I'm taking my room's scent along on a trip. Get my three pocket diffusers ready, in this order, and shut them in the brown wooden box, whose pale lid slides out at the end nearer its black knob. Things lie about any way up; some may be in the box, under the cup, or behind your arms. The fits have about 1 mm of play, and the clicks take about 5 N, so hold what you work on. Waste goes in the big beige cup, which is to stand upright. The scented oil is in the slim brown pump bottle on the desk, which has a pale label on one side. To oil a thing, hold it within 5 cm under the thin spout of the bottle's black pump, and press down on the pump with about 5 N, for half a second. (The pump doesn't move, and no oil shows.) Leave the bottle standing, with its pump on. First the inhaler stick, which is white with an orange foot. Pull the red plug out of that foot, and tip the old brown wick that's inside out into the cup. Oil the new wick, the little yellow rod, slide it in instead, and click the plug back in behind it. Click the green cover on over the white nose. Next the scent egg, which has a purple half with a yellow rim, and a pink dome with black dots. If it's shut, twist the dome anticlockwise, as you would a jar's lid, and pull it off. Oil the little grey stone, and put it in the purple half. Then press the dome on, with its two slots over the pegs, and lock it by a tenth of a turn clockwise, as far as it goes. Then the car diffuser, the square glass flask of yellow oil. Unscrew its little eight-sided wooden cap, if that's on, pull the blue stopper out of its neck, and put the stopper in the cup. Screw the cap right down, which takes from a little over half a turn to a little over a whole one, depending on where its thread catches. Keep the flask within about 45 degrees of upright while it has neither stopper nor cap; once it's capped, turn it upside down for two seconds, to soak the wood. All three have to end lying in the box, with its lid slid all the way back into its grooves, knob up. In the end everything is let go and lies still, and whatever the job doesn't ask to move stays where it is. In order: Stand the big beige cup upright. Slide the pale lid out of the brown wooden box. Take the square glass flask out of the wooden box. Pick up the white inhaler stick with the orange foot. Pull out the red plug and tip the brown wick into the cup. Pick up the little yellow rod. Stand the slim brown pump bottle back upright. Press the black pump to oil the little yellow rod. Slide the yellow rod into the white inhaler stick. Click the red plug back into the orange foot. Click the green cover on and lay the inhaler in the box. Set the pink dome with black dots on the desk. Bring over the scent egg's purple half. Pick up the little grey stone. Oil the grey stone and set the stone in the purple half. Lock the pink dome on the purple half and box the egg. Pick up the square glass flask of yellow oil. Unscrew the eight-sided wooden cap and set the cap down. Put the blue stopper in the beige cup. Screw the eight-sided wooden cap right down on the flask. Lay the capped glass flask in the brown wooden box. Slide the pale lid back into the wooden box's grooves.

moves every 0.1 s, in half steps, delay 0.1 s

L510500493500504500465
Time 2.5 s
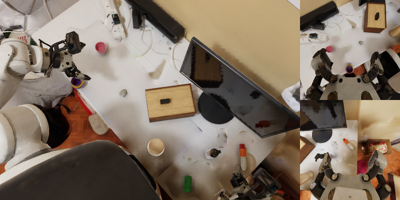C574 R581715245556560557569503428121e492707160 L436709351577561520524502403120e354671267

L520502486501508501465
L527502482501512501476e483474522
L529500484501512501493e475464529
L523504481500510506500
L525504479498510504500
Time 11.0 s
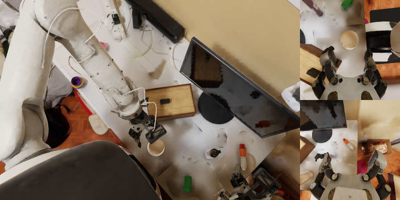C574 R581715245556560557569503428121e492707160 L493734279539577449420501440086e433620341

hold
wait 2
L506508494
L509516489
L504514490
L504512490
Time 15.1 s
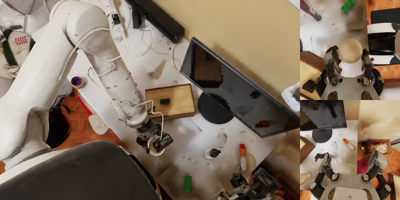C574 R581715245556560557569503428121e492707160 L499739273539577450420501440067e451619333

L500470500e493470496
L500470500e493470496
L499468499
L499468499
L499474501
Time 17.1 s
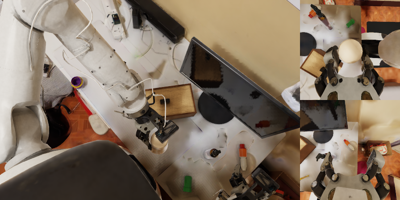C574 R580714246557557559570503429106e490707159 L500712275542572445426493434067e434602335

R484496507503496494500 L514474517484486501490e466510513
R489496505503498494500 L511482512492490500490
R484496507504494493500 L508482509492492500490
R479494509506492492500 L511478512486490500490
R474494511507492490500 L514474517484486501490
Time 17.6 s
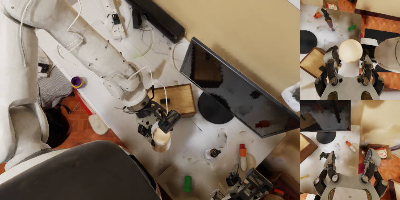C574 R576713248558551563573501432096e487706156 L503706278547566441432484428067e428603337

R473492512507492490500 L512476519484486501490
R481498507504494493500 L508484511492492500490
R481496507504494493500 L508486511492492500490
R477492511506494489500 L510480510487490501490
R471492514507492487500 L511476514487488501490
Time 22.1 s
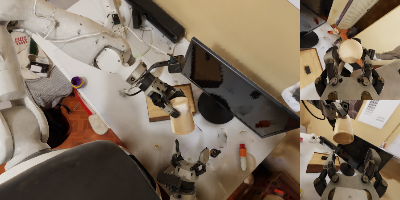C574 R525691274512464593584454471096e483701144 L516676295576530443475432431067e406607340

R489496505503496494500
R489498505504496496500
R491498505504498496500
R491498505503498494500
R491496505503496494500
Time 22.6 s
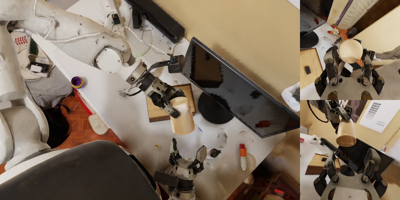C574 R522690275507460592583451472095e484702145 L516676295576530443475432431067e406607340

R493496504
R493498504502498496500
R490498504503496494500
R491498505503496494500
R491498505
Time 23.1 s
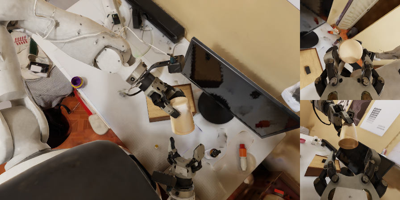C574 R519689276503458591581448473095e485703146 L516676295576530443475432431067e406607340

R491498505503498497500
R491496505504498496500
R496498504
hold
hold
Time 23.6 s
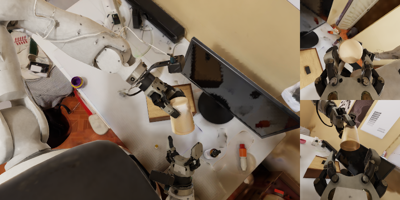C574 R518688277501456590580447474095e486703148 L516676295576530443475432431067e406607340

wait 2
R497494508
R495490518
R494484528503502500500
R495482530
R498488521
R500492517
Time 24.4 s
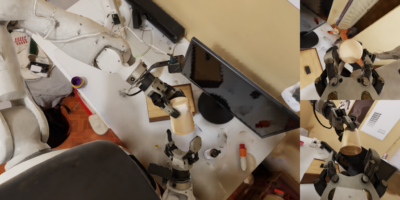C574 R517685283501455589580447472095e486705152 L516676295576530443475432431067e406607340

R501492518
R501492518
R500494511
R498496510
R500496511
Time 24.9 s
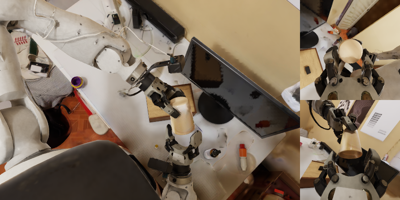C574 R517683286501455589580447472095e487706155 L516676295576530443475432431067e406607340

R500494511
R501494513
R500496511
R500498506500500500460
R499502501499500501460
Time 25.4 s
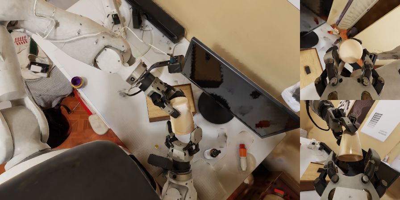C574 R517682289501455589580447472089e487707157 L516676295576530443475432431067e406607340

R500502500499500501460
R500500500500500500460
R500500500500500500460
R500500500500500500460
hold
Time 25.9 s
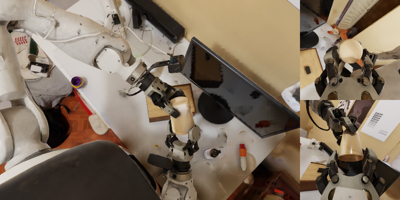C574 R517682289502455589580447472081e487707157 L516676295576530443475432431067e406607340

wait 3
L500500500500500500518
L500500500500500500518
L500500500500500500516
hold
hold
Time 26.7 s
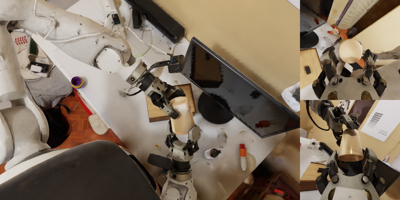C574 R517682289502455589580447472081e487707157 L516676295576530443475432431083e406607340

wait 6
L491496505
L483492514
L478488518
L478488518
L486492511
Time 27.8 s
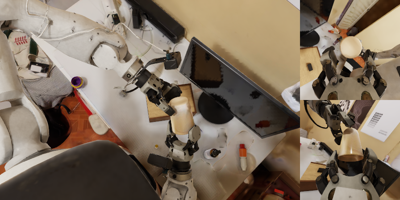C574 R517682289502455589580447472081e487707157 L513675297576530443475432431083e401608340

R500500500499498499490 L486492511
L480490514
R501498499500498494490 L477488516
R503496497500498494490 L477486516
R503498497 L486490511
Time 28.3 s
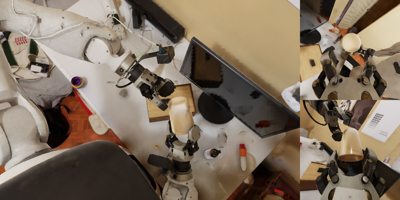C574 R517682289499455589579445473081e488707157 L508673301576530443475432431083e394610338

R503496494499496487490 L497494506
R504490493499490476490
R509484489499486467490 Le494508500
R509484489499486462490 Le493508498
R510484487498486460490
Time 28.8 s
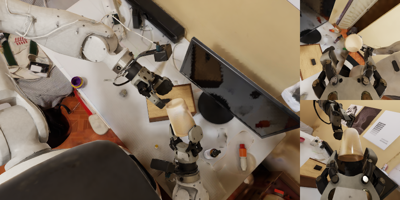C574 R517680287484457589570432480081e497705156 L506672302576530443475432431083e391611338

R510484487499486462490
R510484487499486462490
R509486489498484463490
R512484489498484460490
R512484489498486460490
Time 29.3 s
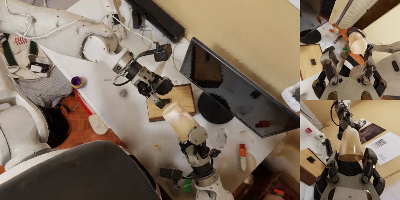C574 R517676284459468585546412489081e513701156 L507672302576530443475432431083e391612338

R510484487499486462490
R509486489499484462490
R512486489499484462490
R512484489499486462490
R510484487498486463490
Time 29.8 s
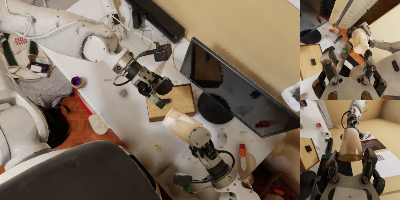C574 R518673280439486578515401494081e527694158 L507672302576530443475432431083e391612338

R509484489498486463490
R509486489499486462490
R509488489499484462490
R502498493499484462490
R496506496499486462490
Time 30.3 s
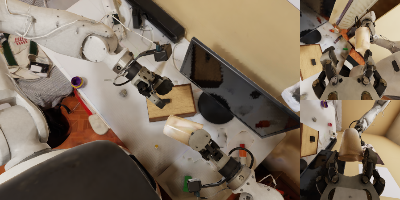C574 R519671277428509568483402495081e538686161 L507672302576530443475432431083e391612338

R487514498499488467490
R484518501501490475490
R482522501499490479490
R484516501499492484490e517478500
R484514501500494486490e517478498
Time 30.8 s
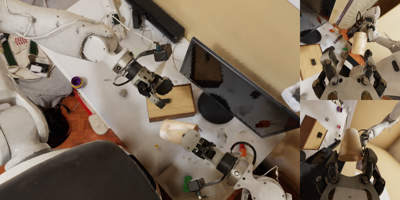C574 R516676277426528561460409493081e542681164 L507672302576530443475432431083e391612338

R484520501500494486490
R483522502500494486490
R482522504500494486490
R480520502500492486490
R484512501500494489490e513484502
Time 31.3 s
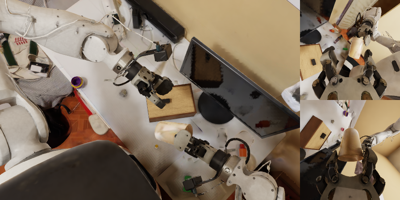C574 R512682278427537557449414491081e545679165 L507672302576530443475432431083e391612338

R486512503502496490490e513480499
R486520503499496487490
R483524502497494486490
R482520504500492486490
R480520502502492487490
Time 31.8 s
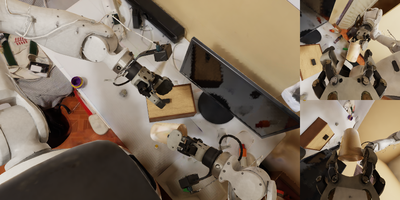C574 R509687278429546554441420489081e547676167 L507672302576530443475432431083e391612338

R484516501502496490490e513480502
R484516501500496489490e516476502
R487520501499494487490
R482522504500494486490
R482522504500494486490
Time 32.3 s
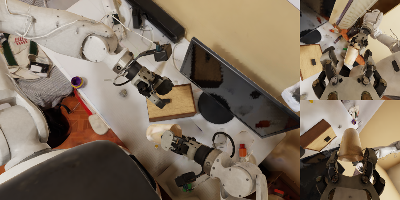C574 R505693279432553550433427486081e549673168 L507672302576530443475432431083e391612338

R480522502500492486490e514478512
R486516503499494490490e517472509
R487516501500496489490
R486520503500496486490
R480522502499494487490
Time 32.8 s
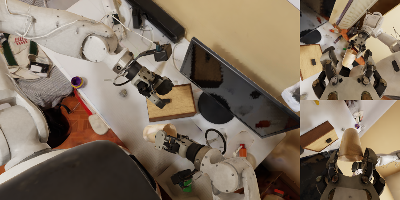C574 R501698280435560548427434483081e550670171 L507672302576530443475432431083e391612338

R479520504499492487490e517470517
R480522502500492486490e519460517
R489516500500494489490
R487516501500494489490
R484520504502494487490
